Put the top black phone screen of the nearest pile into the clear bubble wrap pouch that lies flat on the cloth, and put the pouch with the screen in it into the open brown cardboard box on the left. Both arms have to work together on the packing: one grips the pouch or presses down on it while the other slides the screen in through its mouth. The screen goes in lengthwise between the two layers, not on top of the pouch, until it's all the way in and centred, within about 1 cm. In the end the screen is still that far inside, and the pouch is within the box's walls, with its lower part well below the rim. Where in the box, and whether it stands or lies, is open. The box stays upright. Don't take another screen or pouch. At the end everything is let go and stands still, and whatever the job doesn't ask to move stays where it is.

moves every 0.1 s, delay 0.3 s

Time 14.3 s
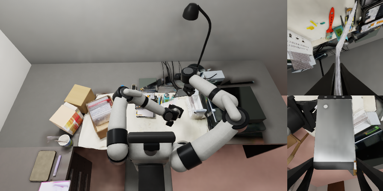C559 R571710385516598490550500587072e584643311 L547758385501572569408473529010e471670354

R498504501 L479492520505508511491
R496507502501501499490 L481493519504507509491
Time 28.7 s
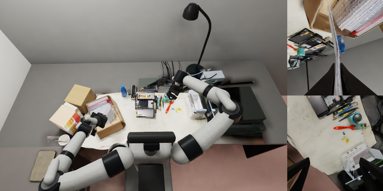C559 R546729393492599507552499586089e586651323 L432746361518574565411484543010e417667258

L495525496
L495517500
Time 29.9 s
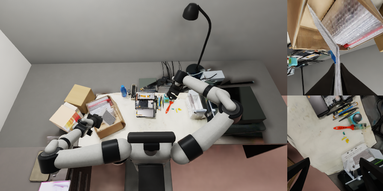C559 R546729393492599507552499586089e586651323 L419761368516573567411481542010e411662279

L491512501
L494511499e495505508
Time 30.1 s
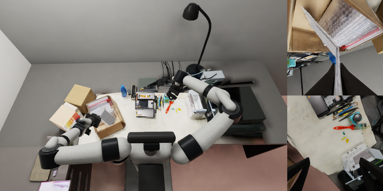C559 R546729393492599507552499586089e586651323 L416763369516573567411481542010e410662283

L495510499e495505506
L497510494497500500491
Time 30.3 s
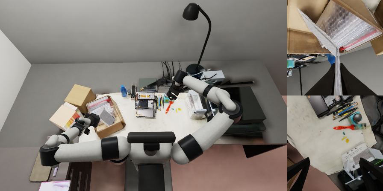C559 R546729393492599507552499586089e586651323 L414764371516573567411481542010e409663285

L497509493
L498508496
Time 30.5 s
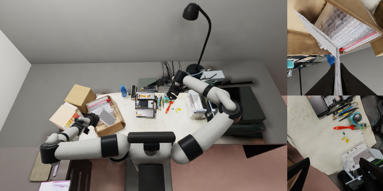C559 R546729393492599507552499586089e586651323 L413765372517573567412481543010e409663287

L497509498
L497510498
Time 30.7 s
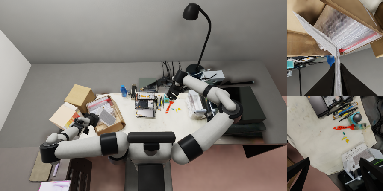C559 R546729393492599507552499586089e586651323 L413766371517573566411482542010e408664287

L497507499
L497504500
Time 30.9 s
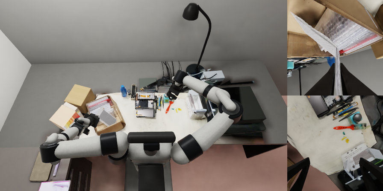C559 R546729393492599507552499586089e586651323 L413768370517574565411483543010e408664288

L496503500
L496502500
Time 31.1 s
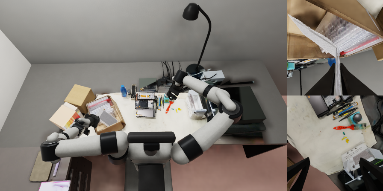C559 R546729393492599507552499586089e586651323 L413769370517574565411483543010e408664289

L496502500
L496502500
